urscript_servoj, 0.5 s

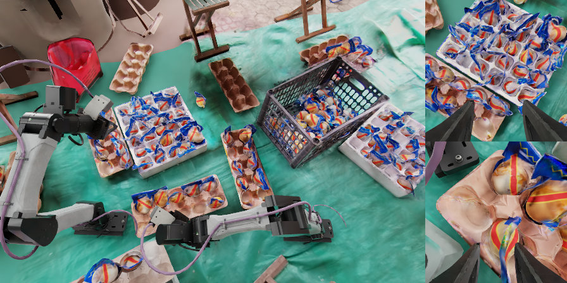R joints 97 124 88 -16 21 25, -6 147 81, 29 61 -73, 90 -43 0, 33. L joints -2 69 79 -66 16 23, 284 341 292, 52 -30 -80, -50 -87 0, 46. Camera -132 -14 966, 47 -1 -88, 3 -100 2
servoj([1.6921, 2.1660, 1.5357, -0.2788, 0.3708, 0.4345]) # right
rq_move(160) # right
servoj([-0.0410, 1.2002, 1.3787, -1.1601, 0.2837, 0.3947]) # left
rq_move(123) # left

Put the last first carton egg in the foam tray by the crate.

servoj([1.6874, 2.1710, 1.5120, -0.2353, 0.3889, 0.4352]) # right
rq_move(196) # right
rq_move(121) # left
